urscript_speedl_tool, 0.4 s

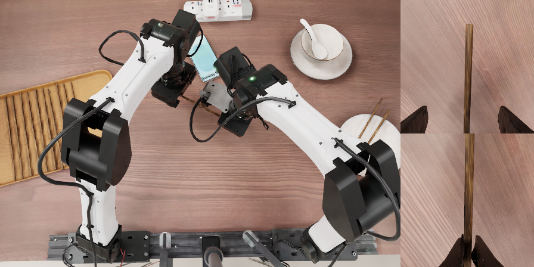R 69 789 279, -14 99 8, 50 0 87, 5. L -69 796 355, 0 100 -2, 49 2 87, 59. Camera 889, -1 95 30, 100 1 0

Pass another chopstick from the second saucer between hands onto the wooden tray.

speedl(in_tool([0.000, 0.000, 0.000, 0.00, 0.00, 0.00]), a=5) # right
rq_move(255) # right
speedl(in_tool([0.000, -0.001, 0.004, 0.00, 0.00, 0.00]), a=5) # left
rq_move(101) # left
